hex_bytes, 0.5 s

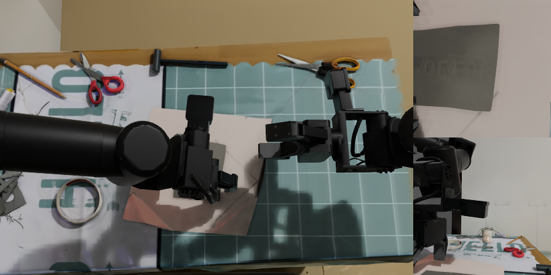R 66 712 194, -100 0 0, 0 100 0, 106. L -34 859 149, -1 100 -1, 100 1 -9, 107. Camera 872, -2 96 27, 100 2 0

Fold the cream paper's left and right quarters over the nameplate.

8008008008008008000008008017057FC808800000
